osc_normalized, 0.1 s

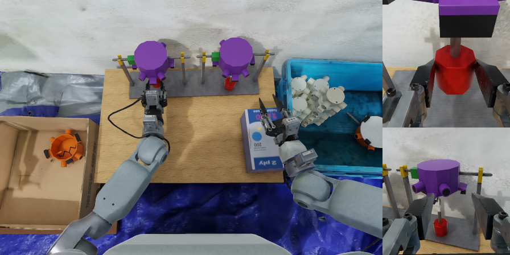R 465 -227 400, 95 28 -13, 28 -96 -1, 45. L 603 150 259, 97 4 -23, 4 -100 0, 42. Camera 143 1 1184, 28 1 -96, 0 -100 -2

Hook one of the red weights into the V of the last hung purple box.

[0.000, 0.000, 0.000, 0.000, 0.000, 0.000, 0.11, -0.002, 0.003, 0.007, 0.013, 0.003, -0.004, 1.00]
